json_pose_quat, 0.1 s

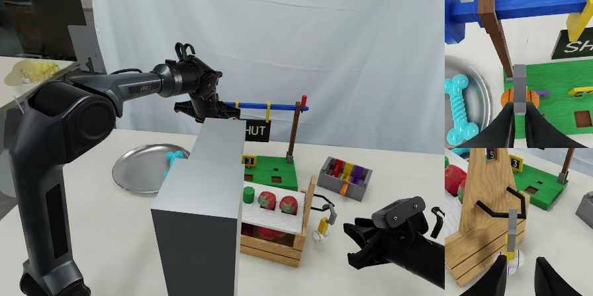R 227 -201 142, 73 53 -43, 60 -80 4, 21. L 468 143 206, 60 4 -80, 3 -100 -3, 7. Camera -176 -22 566, 81 17 -56, 20 -98 0
{"right": {"position": [0.227, -0.201, 0.142], "rotation": [0.153, -0.799, -0.279, -0.511], "gripper": 0.021}, "left": {"position": [0.468, 0.143, 0.206], "rotation": [0.020, -0.947, -0.009, -0.319], "gripper": 0.007}}

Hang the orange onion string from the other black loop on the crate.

{"right": {"position": [0.248, -0.235, 0.167], "rotation": [0.076, -0.804, -0.217, -0.548], "gripper": 0.022}, "left": {"position": [0.405, 0.188, 0.185], "rotation": [-0.028, -0.959, 0.107, -0.260], "gripper": 0.000}}
